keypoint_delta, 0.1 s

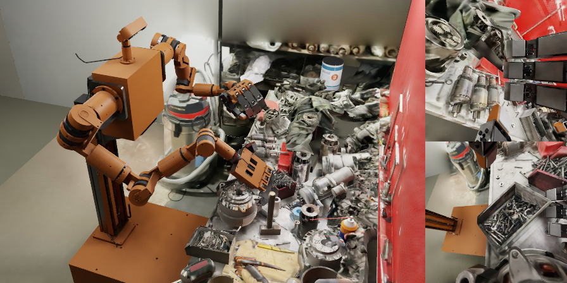R 126 1156 1472, -54 52 66, -9 -81 57, 114, tips -130 -32 146, -224 -161 110, -203 -194 106, -172 -215 89. L 174 1109 1833, 41 90 -14, 80 -43 -42, 22, tips -133 67 122, -119 91 119, -95 117 119, -72 141 108. Camera 1281, 0 56 83, 100 0 0

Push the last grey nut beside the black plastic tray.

R494501510508501502486506488t500499500i500500500m499500499r500500500 L500500500496502502504498498t500500500i500500500m500500500
